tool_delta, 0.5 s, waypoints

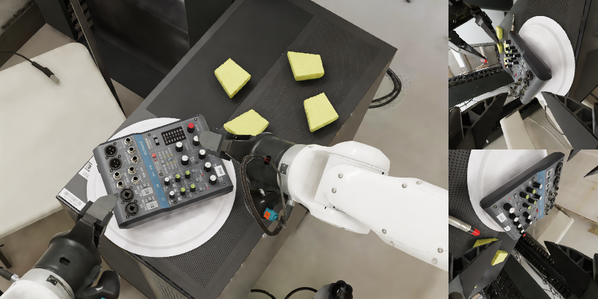R -1 791 394, -65 56 52, -69 -72 -9, 78. L -180 802 279, 31 47 83, -36 86 -35, 59. Camera 902, 0 90 43, 100 0 0

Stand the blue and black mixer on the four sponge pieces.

R500500500500500500501 L502507504500500500499
